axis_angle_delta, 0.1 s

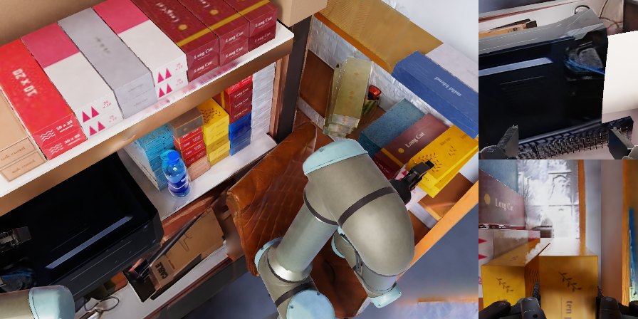R 189 -718 280, 22 -97 -9, 2 -9 100, 46. L 375 317 423, 47 2 -88, -1 100 2, 88. Camera -128 0 1235, 50 -24 -84, -43 -90 0

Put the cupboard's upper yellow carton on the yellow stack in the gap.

right position: -0.5 1.4 1.2; rotation: -0.31 0.95 0.05 0.1; gripper: 0.6
left gripper: 8.8
